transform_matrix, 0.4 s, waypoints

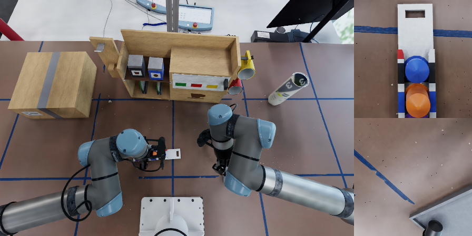R 228 -232 80, -52 -25 -81, 69 -68 -23, 43. L 301 119 17, -1 0 -100, -100 -4 1, 47. Camera 196 -10 811, 34 -2 -94, -2 -100 2
right matrix: 0.499 0.690 -0.525 0.228 0.684 -0.685 -0.250 -0.232 -0.532 -0.234 -0.814 0.080; gripper: 0.043
left matrix: 0.043 -0.999 -0.007 0.301 -0.999 -0.043 -0.001 0.119 0.000 0.007 -1.000 0.017; gripper: 0.047

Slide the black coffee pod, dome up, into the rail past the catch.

right matrix: 0.470 0.588 -0.658 0.212 0.470 -0.798 -0.377 -0.271 -0.747 -0.132 -0.651 0.083
left matrix: 0.043 -0.999 -0.007 0.301 -0.999 -0.043 -0.002 0.119 0.001 0.007 -1.000 0.017; gripper: 0.007
